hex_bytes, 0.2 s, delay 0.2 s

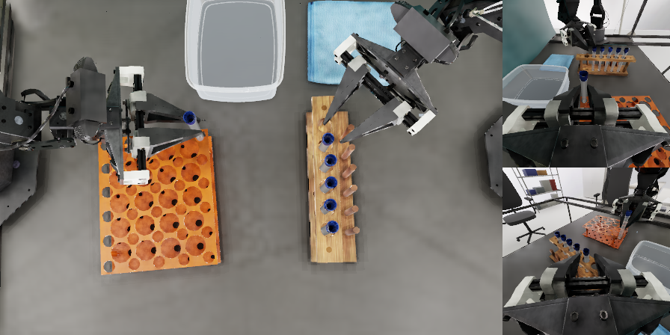R 106 564 167, -72 26 -65, -67 0 74, 27. L -99 570 171, 95 31 9, 10 1 -100, 11. Camera 688, -2 98 19, 100 3 0

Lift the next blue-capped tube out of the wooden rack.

8067FD80780380B80BFFF779807822800800800FFF
